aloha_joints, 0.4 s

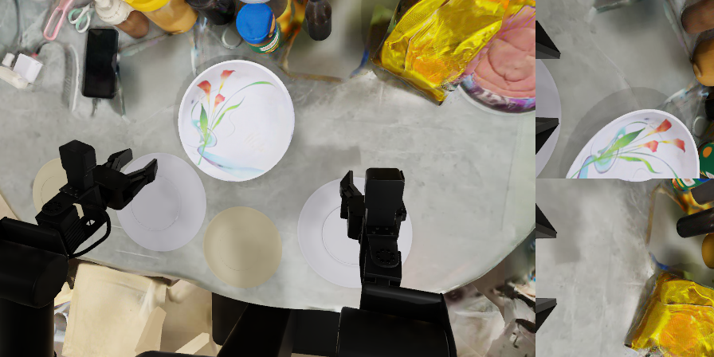R joints 37 0 -7 -144 1 69 7, 280 -270 96, 60 -2 -80, -2 -100 1, 57. L joints 26 17 -7 -134 2 69 -10, 321 200 69, 54 -20 -82, -35 -94 -1, 57. Camera 303 -205 712, -3 19 -98, -1 -98 -19
[0.447, 0.296, -0.118, -2.347, 0.042, 1.200, -0.178, 0.53, 0.650, -0.005, -0.116, -2.520, 0.013, 1.203, 0.118, 0.53]

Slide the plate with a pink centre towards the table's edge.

[0.432, 0.306, -0.172, -2.361, 0.094, 1.276, -0.098, 0.53, 0.688, -0.023, -0.105, -2.498, -0.111, 1.214, -0.009, 0.52]
